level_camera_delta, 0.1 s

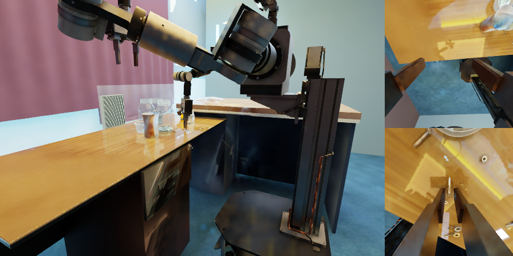R -44 264 1187, -7 100 -2, -21 0 98, 13. L -238 -72 773, -2 100 -1, 53 2 85, 74. Camera 290, 0 23 97, 100 0 0

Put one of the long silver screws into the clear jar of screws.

R499505501500500500499
